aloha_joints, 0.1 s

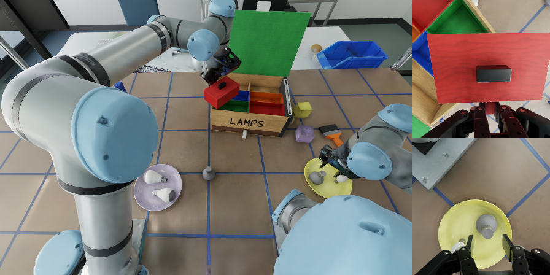R joints 45 -116 145 -120 -90 -179, 280 -447 107, 0 0 -100, 70 71 0, 50. L joints -114 -122 -68 -77 98 114, 630 -12 223, 10 9 -99, -66 75 0, 15. Camera 1 -5 750, 55 3 -83, 1 -100 -2
[-1.988, -2.122, -1.185, -1.343, 1.713, 1.989, 0.17, 0.790, -2.021, 2.532, -2.089, -1.562, -3.128, 0.57]

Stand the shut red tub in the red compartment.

[-2.118, -2.325, -0.869, -1.425, 1.694, 2.276, 0.00, 0.790, -2.021, 2.532, -2.089, -1.562, -3.128, 0.57]
